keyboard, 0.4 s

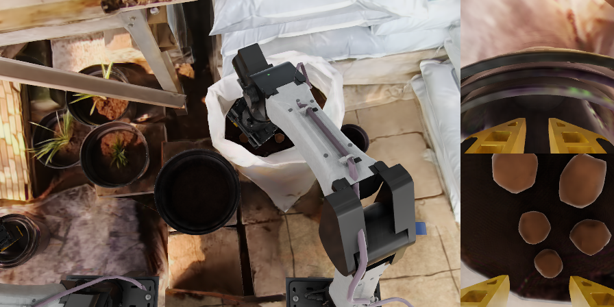R 34 670 209, -18 98 -2, 63 10 -77, 43. L -612 850 -49, 1 100 -1, 78 0 62, 16. Camera 881, -1 97 22, 100 1 0

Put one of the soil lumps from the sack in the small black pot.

R> a2 f6 w6 i1 j1 x5 L> a6 f4 w2 j1 x1
